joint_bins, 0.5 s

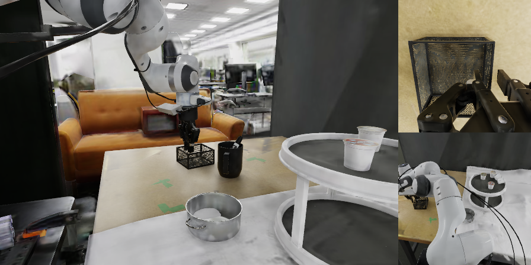R joints 29 63 23 -66 -27 125 40, 549 515 44, 0 -2 -100, -24 97 -2, 30. Camera 320 -398 331, 28 93 -23, 96 -28 0

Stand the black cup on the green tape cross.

124 113 131 119 131 121 127 87
